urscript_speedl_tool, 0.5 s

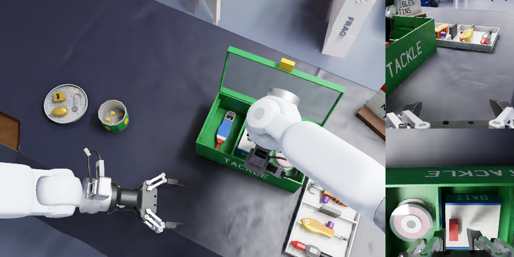R 179 962 358, 10 97 23, -92 0 39, 28. L -15 976 207, 91 42 -1, -1 1 -100, 89. Camera 1026, 0 92 38, 100 0 0

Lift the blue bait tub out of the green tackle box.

speedl(in_tool([0.000, 0.000, 0.013, 0.00, 0.00, 0.01]), a=5) # right
rq_move(255) # right
speedl(in_tool([0.000, 0.000, 0.000, 0.00, 0.00, 0.00]), a=5) # left
rq_move(0) # left
